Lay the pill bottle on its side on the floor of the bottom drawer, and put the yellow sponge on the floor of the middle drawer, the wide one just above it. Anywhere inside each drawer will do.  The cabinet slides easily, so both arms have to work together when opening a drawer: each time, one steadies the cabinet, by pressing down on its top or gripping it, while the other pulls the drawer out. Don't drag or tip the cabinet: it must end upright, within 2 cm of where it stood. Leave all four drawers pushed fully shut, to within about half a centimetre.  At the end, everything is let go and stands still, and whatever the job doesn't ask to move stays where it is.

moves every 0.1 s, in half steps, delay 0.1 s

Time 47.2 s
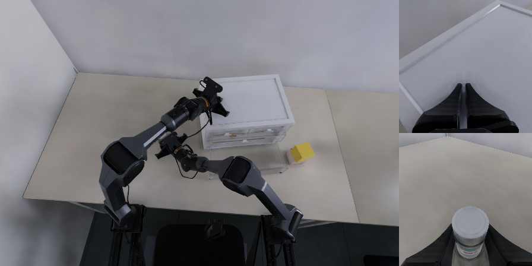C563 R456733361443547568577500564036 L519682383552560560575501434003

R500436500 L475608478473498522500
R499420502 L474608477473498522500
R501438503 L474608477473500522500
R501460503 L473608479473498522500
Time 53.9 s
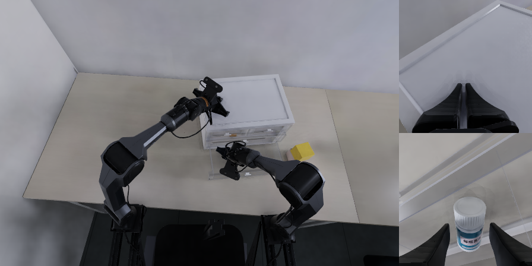C563 R538732337512595527409499541051 L519682383552560560575501434003

R508514493 L473608479473498522500
R506514492 L474608477473498522500
R506514492 L474608477473498522500
R506514492 L475608478473498522500
R506514492 L474608477473498522500
R506512492 L473608479474498520500
R506514492 L473608479473498522500
R505512494 L474608477473498522500
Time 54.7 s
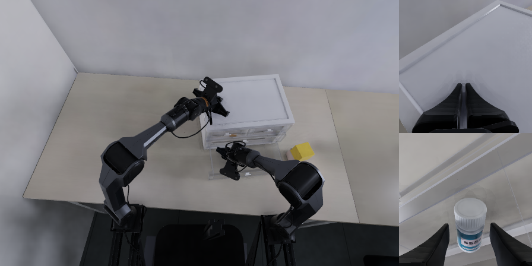C563 R538733337512595527409500541052 L519682383552560560575501434003

R505510494 L474608477475500523500
R505508494 L474608477473498522500
R505508494 L475608478473498522500
R505508494 L474608477473498522500
R505508494 L473608479473498522500
R505508494 L473608479473498522500
R505508496 L473608479473498522500
R504506497 L474608477473498522500
R501504498 L475608478473500522500
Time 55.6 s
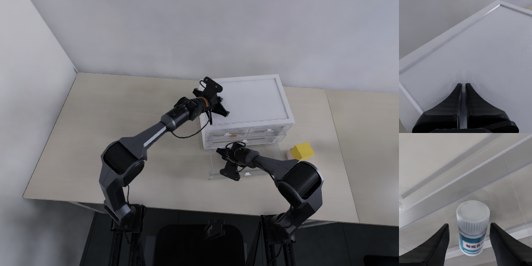C563 R538733336513596526409501541052 L519682383552560560575501434003

L475608478473498522500
L474608477475500523500
R503490499 L474608477473498522500
R502478501 L474608477473498522500
R500454500501502503500 L474608477475500523500
R497432501502504505500 L473608479473498522500
R490420493503516520500 L473608479473498522500
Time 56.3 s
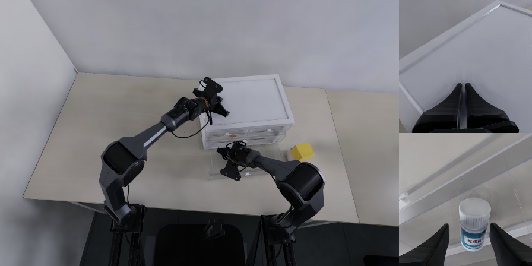C563 R539730336513596526409501541052 L519682383552560560575501434003

R487418482502524530500 L474608477473498522500
R478430473503538547500 L475608478473500522500
R470444466503548560500 L475608478473500522500
R465460459500558570500 L474608477475500523500
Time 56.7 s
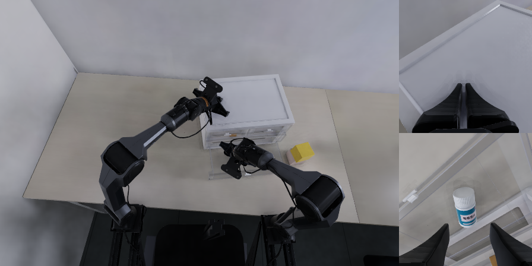C563 R536718333500596527417485554052 L519682383552560560575501434003

R459468458499566576500 L474608477473498522500
R456472459498570578500 L475608478473498522500
R456474459495570579500 L474608477473498522500
R459478458491572579500 L474608477473498522500
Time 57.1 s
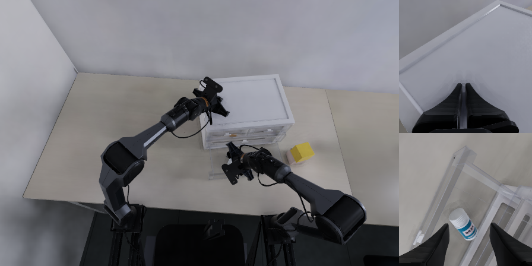C563 R531714325473591531452460578052 L519682383552560560575501434003

R460480459487572577500 L473608479473498522500
R468488458481574576500 L473608479473498522500
R473494457477574574500 L474608477473498522500
R488504458473576569500 L475608478473500522500
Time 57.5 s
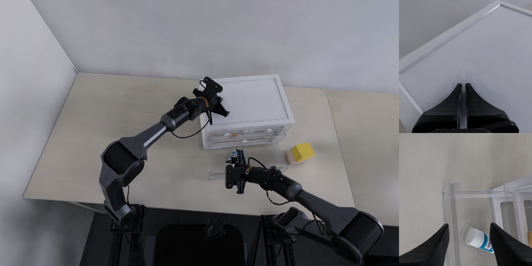C563 R526714317453579539505458591052 L519682383552560560575501434003

R500512462469578565500 L474608477473498522500
R522526471466582557500 L474608477475500523500
R540536480465586550500 L474608477473498522500
R559542495469590538500 L475608478473498522500
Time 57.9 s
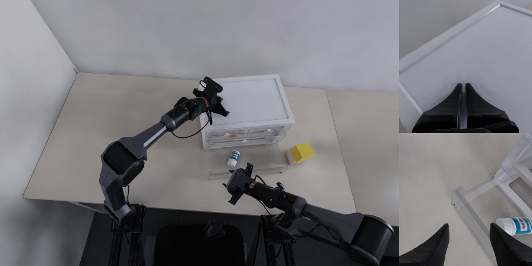C563 R527719309448571548554484583052 L519682383552560560575501434003

R571546503474590529500 L474608477475500523500
R579544514479586514500 L473608479473498522500
R582544520484582505500 L473608479473498522500
R573536524491570495500 L474608477473498522500
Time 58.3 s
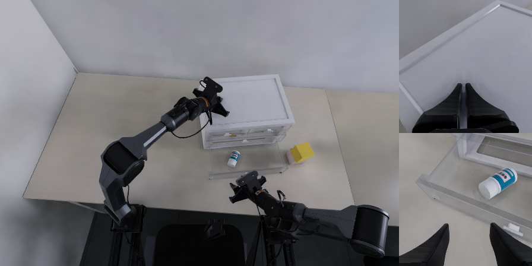C563 R539726309464572559588505547052 L519682383552560560575501434003

R565530527495562493500 L475608478473500522500
R545520535499546493500 L475608478473500522500
R527510543503534495500 L474608477475500523500
R511500562508522497500 L474608477473498522500
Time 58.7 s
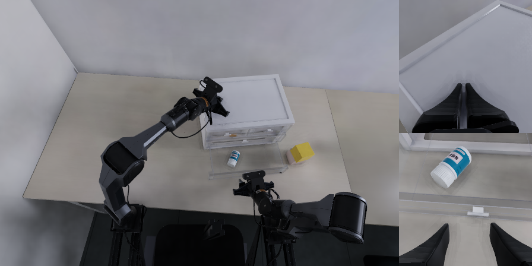C563 R550732313490577563599500516052 L519682383552560560575501434003

R500496579513510498500 L474608477473498522500
R490492596520504501500 L474608477475498523500
R484490609524500501500 L474608477473498522500
R480488616529498506500 L473608479473498522500
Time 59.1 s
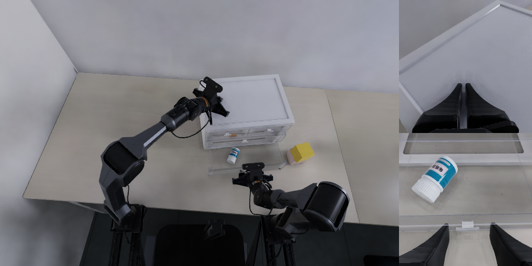C563 R551734324496574567600497509052 L519682383552560560575501434003

R477488619530496507500 L473608479473498522500
R478488608528498508500 L474608477473498522500
R481486598524498506500 L474608477473500522500
R485486576518498505500 L474608477473500522500
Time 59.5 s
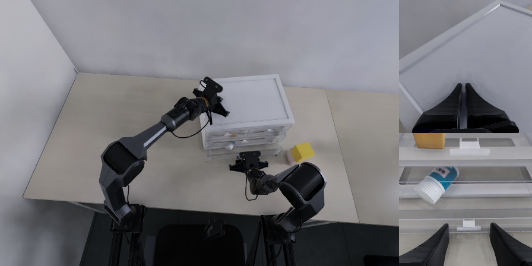C563 R549735341494566575600498509052 L519682383552560560575501434003

R490486558513498505500 L474608477475500523500
R492486541510500503500 L474608477473498522500
R493486530508500502500 L474608477473498522500
R493488521506500501500 L474608477473498522500
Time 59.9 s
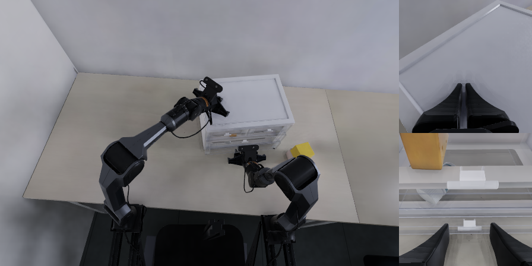C563 R548735348493563578600499510052 L519682383552560560575501434003

R495488518506500501500 L475608478473498522500
R495490513 L474608477473498522500
R495488513 L473608479474498520500
R495490513 L473608479473498522500
R495490513 L474608477473498522500
R495488513 L474608477475500523500
R495488513 L475608478473498522500
R495488513 L475608478473498522500
R495488513 L474608477473498522500
R495488513 L473608479473498522500
R496490512 L473608479473498522500
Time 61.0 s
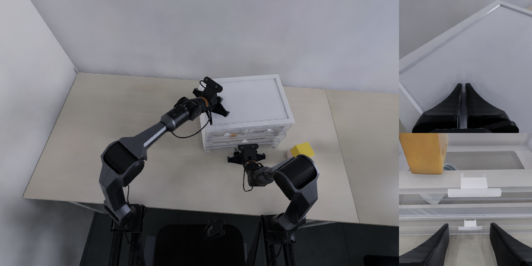C563 R547734349493562578600499509052 L519682383552560560575501434003

R498492508 L473608479473498522500
R500494504 L474608477473498522500
R500496504 L475608478473500522500
R500496504 L475608478473498522500
R501496503 L474608477475500523500
R501496503 L474608477473498522500
R501496503 L474608477473498522500
R501496503 L474608477475500523500
R501496503 L473608479473498522500
R501496503 L473608479473498522500
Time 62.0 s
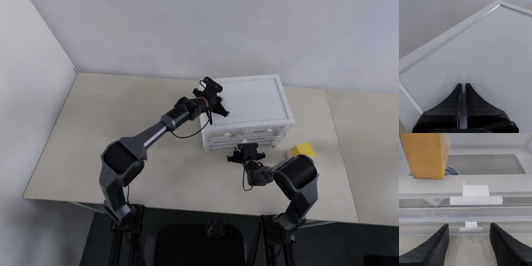C563 R547734350493561579600499510052 L519682383552560560575501434003

L474608477473500522500
L475608478473500522500
L474608477475500523500
R501500489 L474596477475498523500
R500500478 L475584478473498522500
R504480457 L473552479473498522500
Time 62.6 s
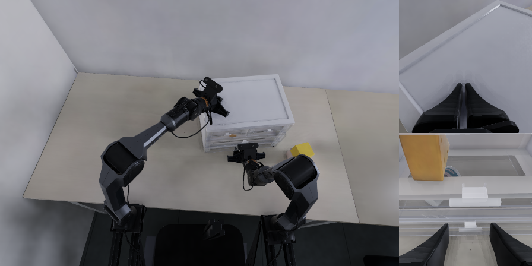C563 R547733350493560580600499510052 L519682383552560560575501434003

R506462436503502499500 L473522479476498521500
R511434427504502500500 L473484479477498518509
R515418424503502499500 L475446483485498512509
R512432438 L477418484492498507527
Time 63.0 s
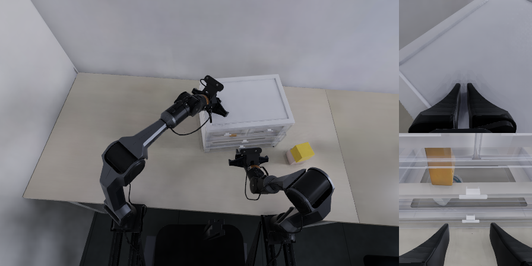C563 R547723343492555583600499510052 L517681379547571553575501434009

R506458449494500499500 L477398484497498501523
R503488463491498500500 L473414482500498500525
R500504475493496501500 L473432482500498500515
R498512483493496501500 L479460489500498500507
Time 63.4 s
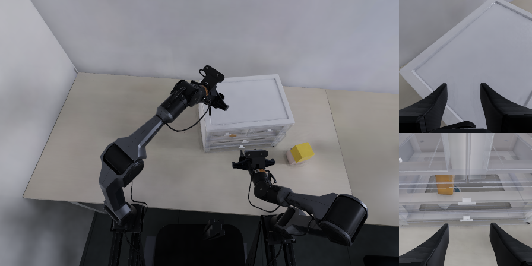C563 R549713337494553584600499508052 L514668377545573551574501433045

R496514487493496501500 L486478497
R494514486493496501500 L488488501
R496514487495498502500 L490488502
R495514488495498502500 L490490502
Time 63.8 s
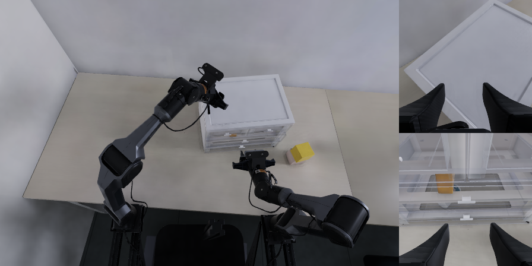C563 R549713337494554584600499508052 L513665376545573551574501433048

R497512489495498502500 L490490502
R497512489 L491488504
R497512489494498499500 L492490503
R497512489496498500500 L489490503
R497512489 L491490504
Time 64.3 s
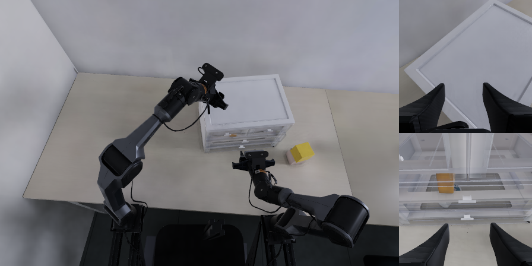C563 R549713337494554584600499508052 L513665376545573551574501433048

R497512489 L492490503
R498512490 L492490503
R498512490 L492490503
R498512490 L492490503
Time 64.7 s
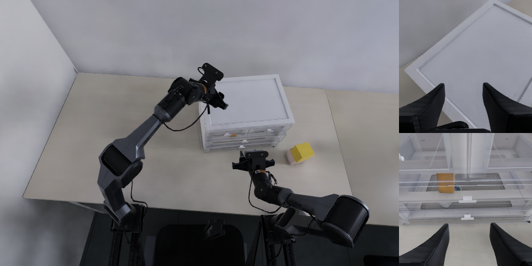C563 R549713337493554584600499508052 L513665376545573551574501433048

R498512490494498499500 L492490503
R498512490 L492490503
R498512490 L493492501
R498512490 L496494500
R497510492
R497510492
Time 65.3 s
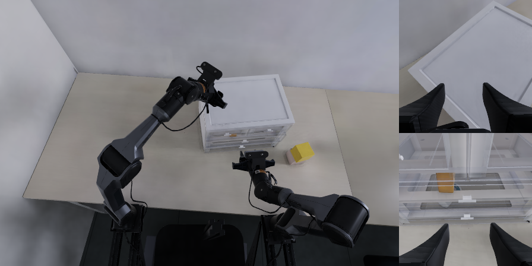C563 R549713337494554584600499508052 L512664376545573552575501434048

R498512490
R497510492
R497510492
R497510492
R497510492
R497510492
R497510492
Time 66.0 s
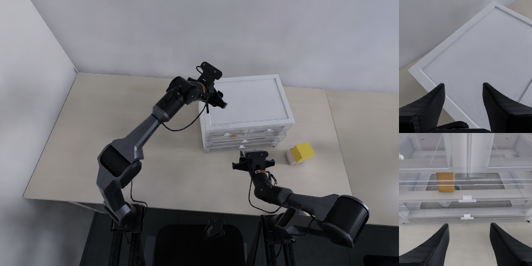C563 R549714337494554584600499508052 L512664376545573552575501434048

R497508492
R497508492
R499508493
R498506495
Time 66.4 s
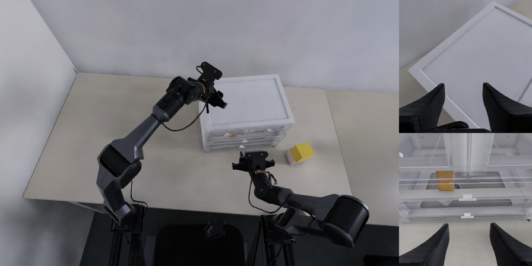C563 R549714336493555583600499508052 L512664376545573552575501434048

R498506495
R498506495
R498506495
R498506495
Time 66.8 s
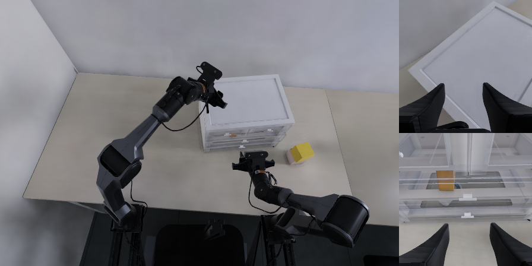C563 R549714336493555583600499508052 L512664376545573552575501434048

done
